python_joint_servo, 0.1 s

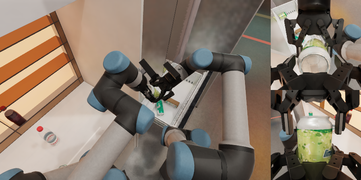R joints -216 -122 107 -25 -47 210, 243 -53 698, -5 88 -47, 100 6 0, 62. L joints -243 -120 105 -102 -101 20, 240 -36 736, 3 -50 -87, -100 -6 0, 85. Camera -126 198 1313, 55 -25 -79, -41 -91 0
right.servo_j([-3.772, -2.125, 1.874, -0.441, -0.820, 3.658])
right.gripper.move(0.062)
left.servo_j([-4.238, -2.101, 1.830, -1.788, -1.770, 0.358])
left.gripper.move(0.085)

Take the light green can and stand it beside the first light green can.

right.servo_j([-3.769, -2.125, 1.867, -0.437, -0.818, 3.659])
right.gripper.move(0.022)
